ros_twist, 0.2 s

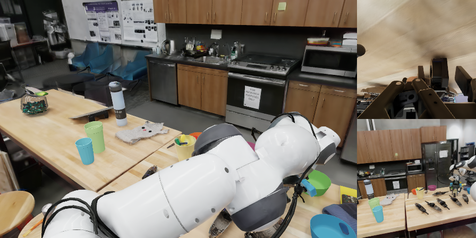R 553 -193 27, -50 50 -71, -70 -71 -1, 47. Camera -125 -305 676, 76 48 -43, 52 -85 -4

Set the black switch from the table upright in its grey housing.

twist: {linear: {x: 0.000, y: 0.002, z: -0.004}, angular: {x: 0.01, y: 0.00, z: -0.02}}
gripper: {position: 0.006}
